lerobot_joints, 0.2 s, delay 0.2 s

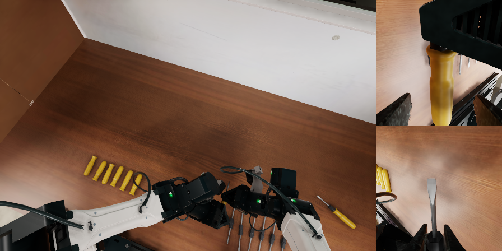R joints 8 96 51 -39 -45 11, 265 -86 86, -2 71 -70, -1 -70 -71, 13. L joints -46 94 47 -9 29 -55, 197 -81 87, -2 -70 -72, -1 -72 70, 56. Camera 164 3 771, 38 15 -91, 36 -93 0
{"right_j1.pos": 8.0, "right_j2.pos": 95.9, "right_j3.pos": 51.1, "right_j4.pos": -38.9, "right_j5.pos": -44.8, "right_j6.pos": 11.5, "right_grip.pos": 14, "left_j1.pos": -46.3, "left_j2.pos": 94.1, "left_j3.pos": 47.1, "left_j4.pos": -8.9, "left_j5.pos": 29.4, "left_j6.pos": -54.6, "left_grip.pos": 60}

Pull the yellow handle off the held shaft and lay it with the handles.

{"right_j1.pos": 8.0, "right_j2.pos": 95.9, "right_j3.pos": 51.1, "right_j4.pos": -38.9, "right_j5.pos": -44.8, "right_j6.pos": 11.5, "right_grip.pos": 0, "left_j1.pos": -46.3, "left_j2.pos": 94.1, "left_j3.pos": 47.5, "left_j4.pos": -9.5, "left_j5.pos": 29.0, "left_j6.pos": -54.6, "left_grip.pos": 61}
